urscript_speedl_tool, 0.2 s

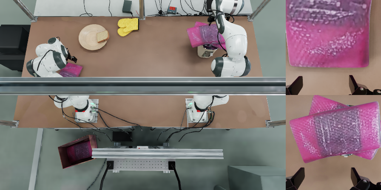R 571 1185 878, 0 100 -6, 100 -1 -5, 89. L -697 1555 746, 3 100 -3, -96 4 26, 88. Camera 2358, 0 97 25, 100 0 0

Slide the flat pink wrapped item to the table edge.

speedl(in_tool([0.000, 0.000, 0.000, 0.00, 0.00, 0.00]), a=5) # right
rq_move(0) # right
speedl(in_tool([-0.048, -0.024, 0.022, -0.03, 0.01, 0.01]), a=5) # left
rq_move(0) # left
